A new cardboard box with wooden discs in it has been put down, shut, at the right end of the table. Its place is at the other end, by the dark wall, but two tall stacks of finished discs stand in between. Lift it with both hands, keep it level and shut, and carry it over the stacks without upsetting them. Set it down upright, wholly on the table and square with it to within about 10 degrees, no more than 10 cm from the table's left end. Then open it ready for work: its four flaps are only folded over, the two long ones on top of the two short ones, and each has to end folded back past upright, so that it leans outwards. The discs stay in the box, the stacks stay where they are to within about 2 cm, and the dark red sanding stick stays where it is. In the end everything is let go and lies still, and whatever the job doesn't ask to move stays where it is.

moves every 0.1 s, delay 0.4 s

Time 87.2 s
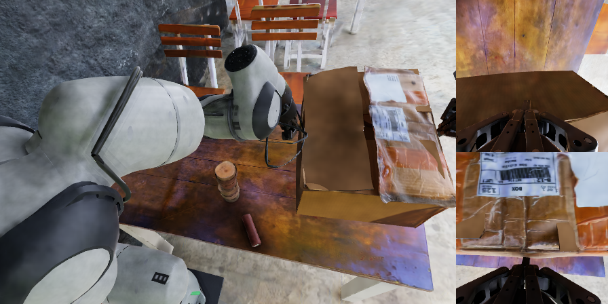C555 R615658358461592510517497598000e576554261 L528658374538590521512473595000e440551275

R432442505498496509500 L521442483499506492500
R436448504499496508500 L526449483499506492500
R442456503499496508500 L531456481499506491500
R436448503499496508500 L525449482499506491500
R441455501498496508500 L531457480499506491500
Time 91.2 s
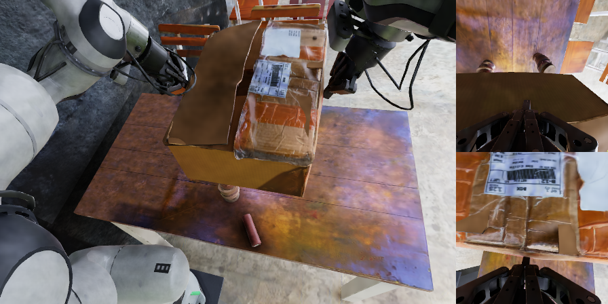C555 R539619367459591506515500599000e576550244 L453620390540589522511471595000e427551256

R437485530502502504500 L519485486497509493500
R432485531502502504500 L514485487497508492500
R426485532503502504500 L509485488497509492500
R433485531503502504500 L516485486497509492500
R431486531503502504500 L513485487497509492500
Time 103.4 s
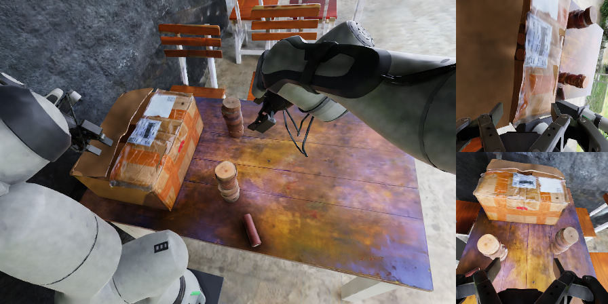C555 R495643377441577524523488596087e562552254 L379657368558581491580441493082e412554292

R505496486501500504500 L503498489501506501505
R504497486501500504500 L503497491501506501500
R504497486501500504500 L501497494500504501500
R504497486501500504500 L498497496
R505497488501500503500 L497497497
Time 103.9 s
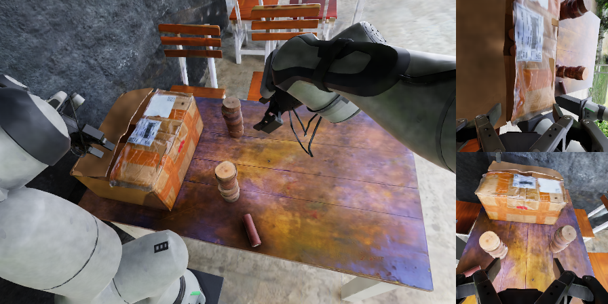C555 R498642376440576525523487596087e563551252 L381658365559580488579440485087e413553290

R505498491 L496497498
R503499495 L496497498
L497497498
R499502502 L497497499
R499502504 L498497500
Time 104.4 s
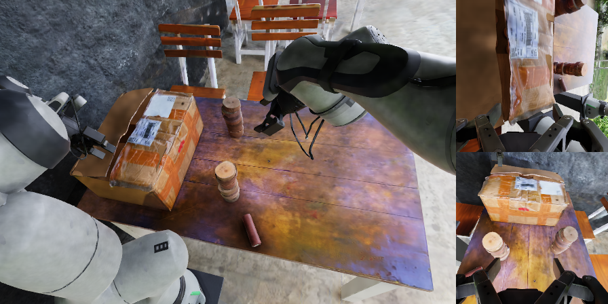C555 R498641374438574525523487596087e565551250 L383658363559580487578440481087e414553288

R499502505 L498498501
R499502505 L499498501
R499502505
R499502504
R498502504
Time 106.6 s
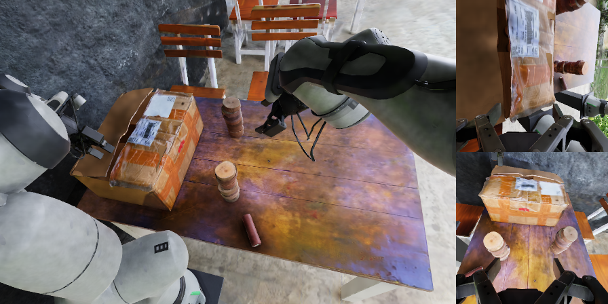C555 R499641373437574526524487596087e565551249 L382657363557581486578441481087e414553289

L505517498500500499500
L507526498500500498500
L510534498
L513534499501500498500
L517530500503500497500
L521519500504500498500
L524511501505499498500
L526503501505499499500
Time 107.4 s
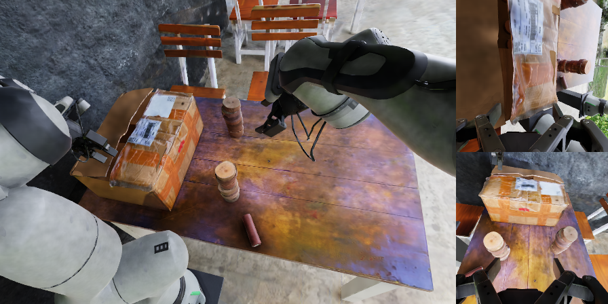C555 R499641373437574526524487596087e565551249 L383663361558580483578439483087e413553291

L528498500506498499500
L527488500506498499500
L525480500506497500500
L527468500506497501500
L531458499505497501500
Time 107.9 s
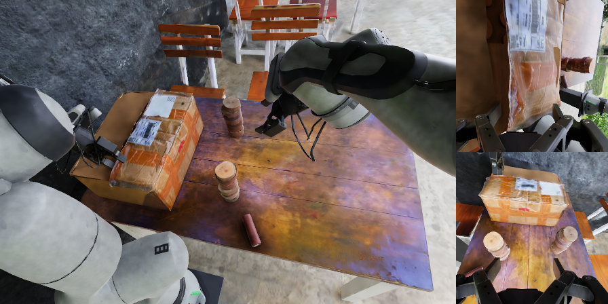C555 R499641373437574526524487596087e565551249 L388669360559578480576438483087e413554292

L541450499505497502500
L547447500504498504500
L551454502505498506500
L553463503505499508500
L550472503505499509500
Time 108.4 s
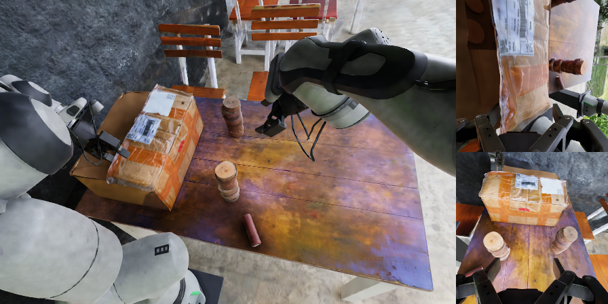C555 R499641373437574526524487596087e565551249 L394661360559579482577439482087e416552285

L550481504504499510500
L548487506505498511500
L546490507505498512500
L547495506505498512500
L547498506506499512500
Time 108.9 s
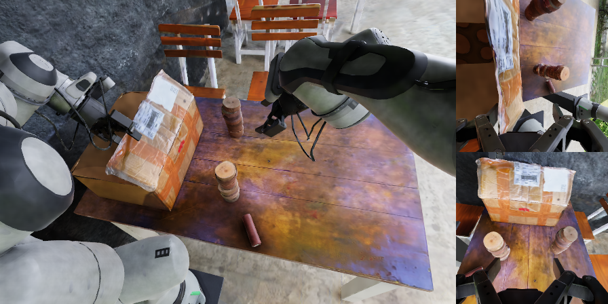C555 R499641373437574526524487596087e565551249 L410645363553583484581445480087e423550271

L546500505506499512500
L545506505506499511500
L544510505506498511500
L543513505506498511500
L542516506505498511500
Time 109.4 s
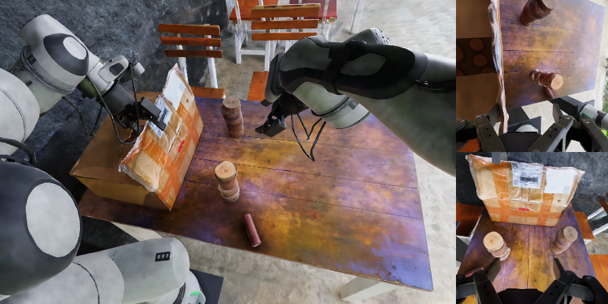C555 R499641373437574526524487596087e565551249 L426640367543589486587455479087e428550263

L542516506505498512500
L531514504505499510500
L514503504505499507500
L498493504504498505500
L477476509504498505500
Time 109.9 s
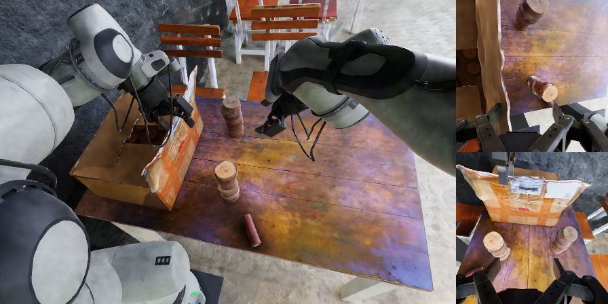C555 R499641373437574526524487596087e565551249 L446643370531595490592468477087e431550260

L464460513504498505500
L454466515504498507500
L449478516504498509500
L451493515503499510500
L454506514502500510500
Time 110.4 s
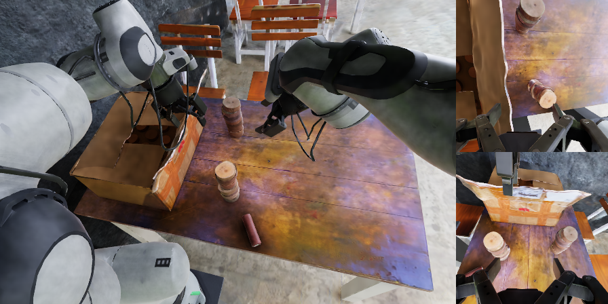C555 R499641373437574526524487596087e565551249 L451643372524597492594475476087e432551260

L456513517502501511500
L456517520503501511500
L457522521504501513500
L457525520504501513500
L459527518505501514500
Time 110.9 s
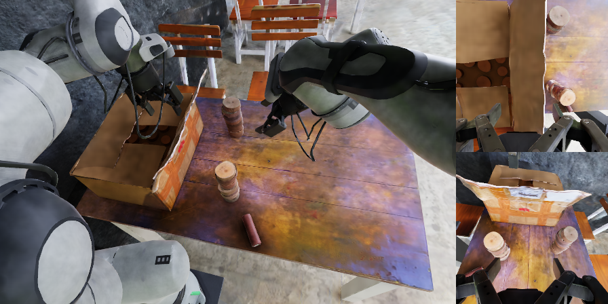C555 R499641373437574526524487596087e565551249 L434635378513599496596487477087e432550260

L461531516505500514500
L463534514505500515500
L465534512505500515500
L466534512505500515500
L466534511505500515500
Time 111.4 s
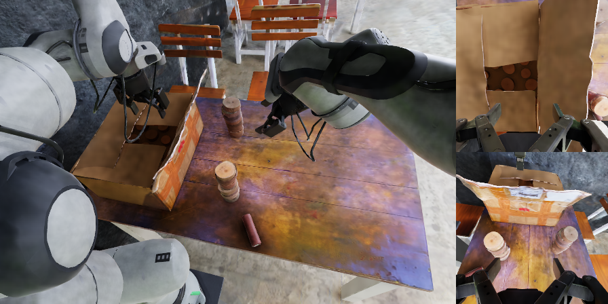C555 R499641373437574526524487596087e565551249 L417642385495600500597505476087e431550267

L466533511505500515500
L466534511505500515500
L466534512505500514500
L467534512505501514500
L468535512505501513500
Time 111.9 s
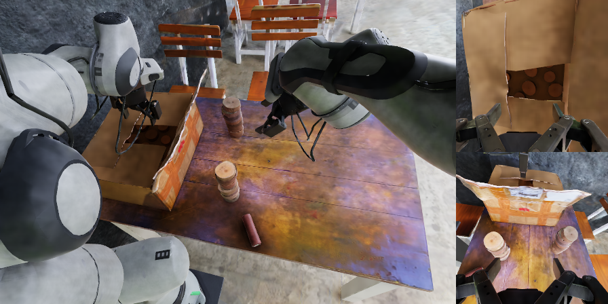C555 R499641373437574526524487596087e565551249 L402653391475597504594525477087e430550274

L469535512505501513500
L470535512505501513500
L470534512504501511500
L469532512504501509500
L478523511503501506500
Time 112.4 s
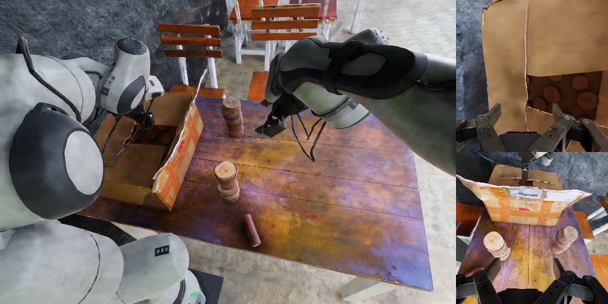C555 R499641373437574526524487596087e565551249 L387664396455589509586546479087e428551283

L480517511503501503500
L482513511503502501500
L483504509503502500500
L485499507503502500500
L491490505
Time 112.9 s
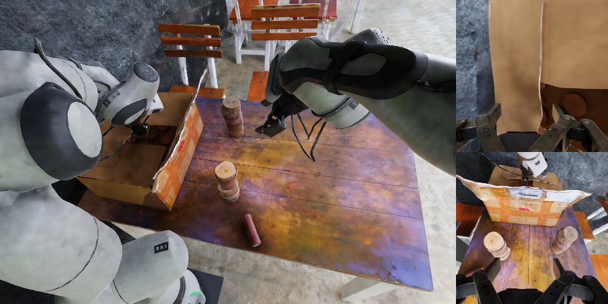C555 R499641373437574526524487596087e565551249 L375674398442580511578559481087e423553294

L496482504502502498500
L495469503501502498500
L492456501
L483445497500502496500
L475439494499502495500
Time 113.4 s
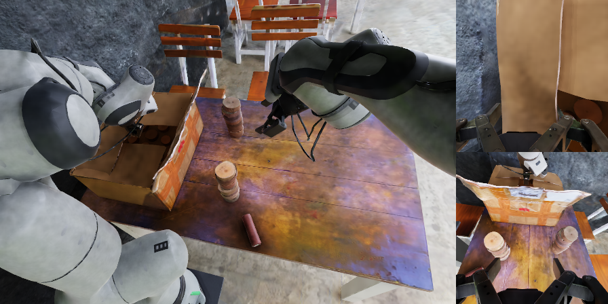C555 R499641373437574526524487596087e565551249 L368675402439578513576562482087e420554297

L464441490498501492500
L456445487497501489500
L455459488497501488500
L457471490498502487500
L462481492498502488500
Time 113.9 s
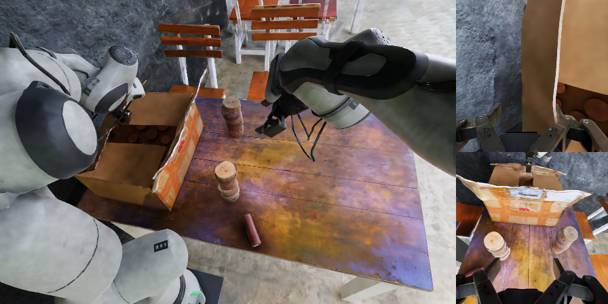C555 R499641373437574526524487596087e565551249 L362659405441580514578560482087e422552292

L463490495498502488500
L461495498497502487500
L459500501497502487500
L456506503497502487500
L455511504498502488500
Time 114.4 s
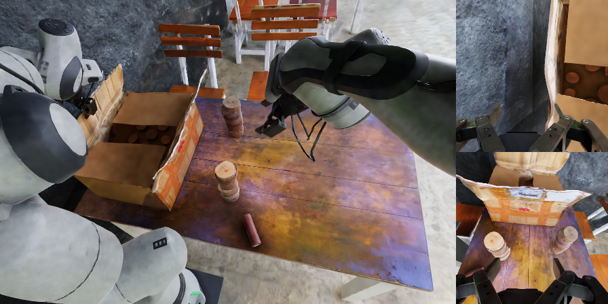C555 R499641373437574526524487596087e565551249 L343644401452587511585549481087e420552288

L456514504498502488500
L459516504499502488500
L461515504499502488500
L473507505500502490500
L484498505500502492500
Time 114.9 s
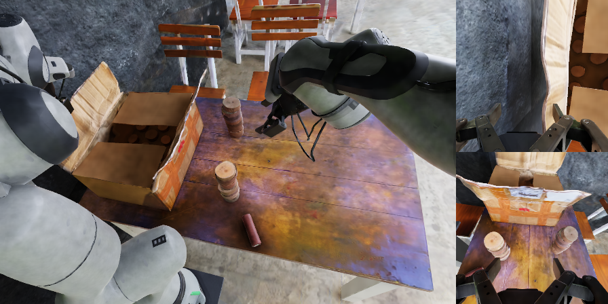C555 R499641373437574526524487596087e565551249 L327644399465593507591536479087e413554294

L505476504501502494500
L522457501501502495500
L539459499501502493500
L552467498501503491500
L555480496501503490500
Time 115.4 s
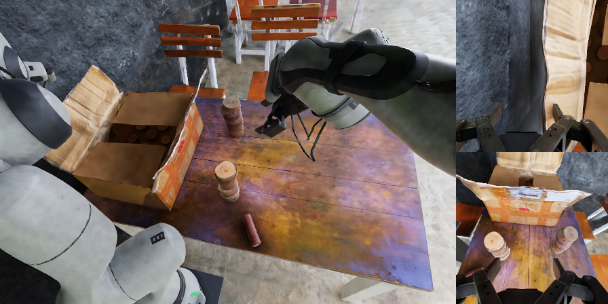C555 R499641373437574526524487596087e565551249 L314648398474597503594526479087e406558301

L556493495501503489500
L557502494502502489500
L557507492502502489500
L559508490503502490500
L560507489504501492500
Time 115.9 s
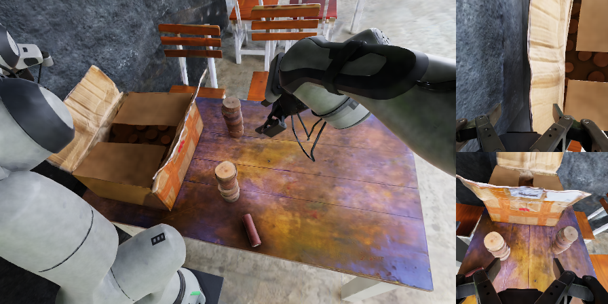C555 R499641373437574526524487596087e565551249 L324636398480598502595520478087e409557299

L561505488505501493500
L562504487506500494500
L561504487507500495500
L556504488508499496500
L543503490507499497500
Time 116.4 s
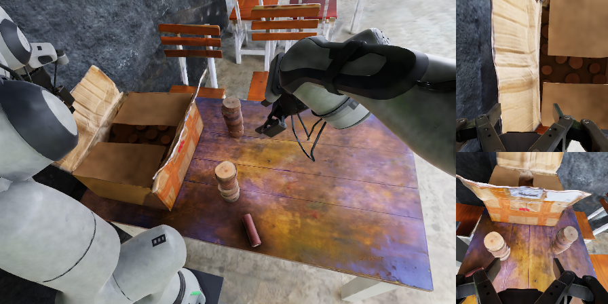C555 R499641373437574526524487596087e565551249 L343638396491600501597509476087e414554294

L538503491507499498500
L533503493506499498500
L531503495506499498500
L529502496506499497500
L526501496506499498500
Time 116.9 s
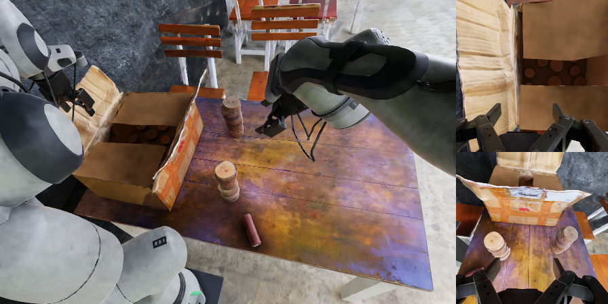C555 R499641373437574526524487596087e565551249 L360640393496600504597505475087e420551286

L523501496506499498500
L521500497506499498500
L521500497505499498500
L520500497505499498500
L520500498505499499500
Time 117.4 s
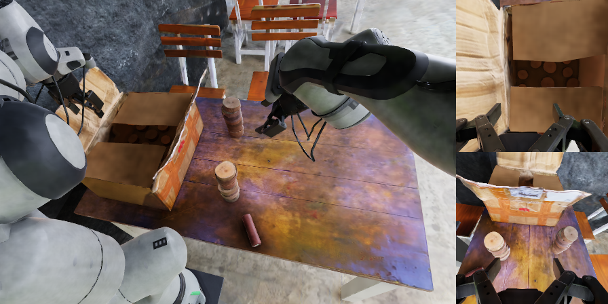C555 R499641373437574526524487596087e565551249 L367641391497600506597504475087e423550281

L517500498505499499500
L514500498505499499500
L512499498505499499500
L510499499505498499500
L510499499505498499500
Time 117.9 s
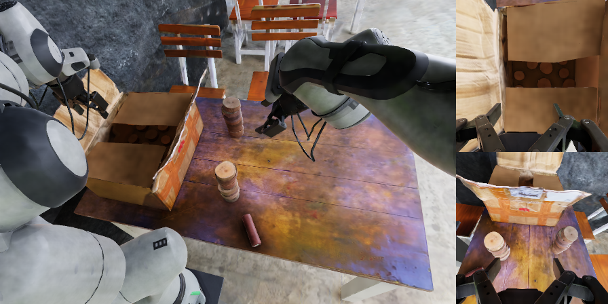C555 R499641373437574526524487596087e565551249 L371641391498600507597503475087e424550279

L510499499504499499500
L509499498503499499500
L506498497
L502499498
hold
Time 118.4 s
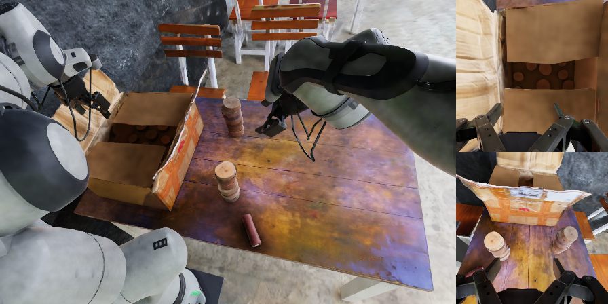C555 R499641373437574526524487596087e565551249 L372642391498600508597503476087e425550278

L497501500
L497501501
L498501502
L498501502
L499501502
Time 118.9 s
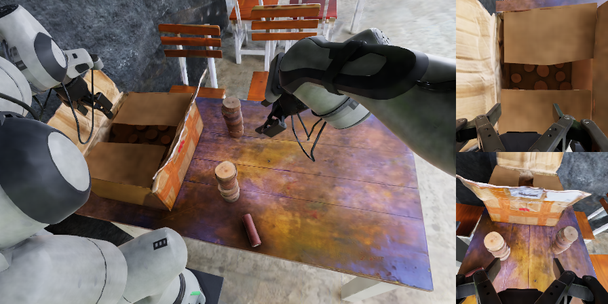C555 R499641373437574526524487596087e565551249 L374641390499599511597503477087e427550275

L499501502
L499501503
L499501502
L514503500501501499500
L528504498502501498500
L539506496503501498500
L533504493503500499500
L533501490503500499500
